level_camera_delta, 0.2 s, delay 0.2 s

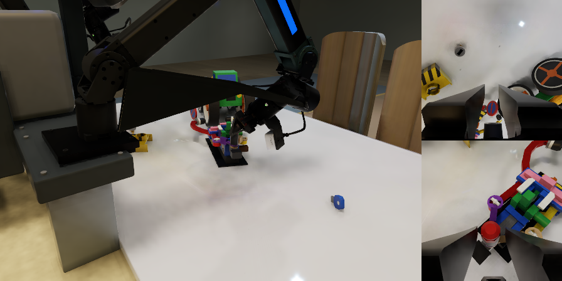R 65 275 754, -59 70 41, 56 -1 83, 31. L -306 159 1044, 34 91 26, 34 -37 87, 18. Camera 383, 0 37 93, 100 0 0

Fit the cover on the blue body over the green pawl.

R512458478500494486501 L522511488475478501510
